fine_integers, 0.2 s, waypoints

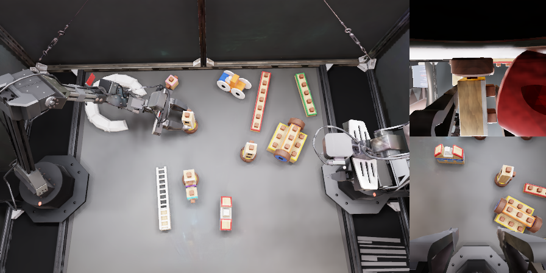R 3 -294 235, 0 43 -90, 100 0 0, 51. L 200 46 46, -22 -93 -28, 97 -24 1, 41. Camera -146 0 925, 31 0 -95, -3 -100 -1
255,-29357,23484,-19792,-19741,-4492,5059,19996,4552,4644,16123,12556,-12015,4124

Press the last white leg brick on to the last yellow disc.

241,-29355,23493,-19791,-19728,-4489,5144,19871,4455,5134,16117,12439,-12089,0
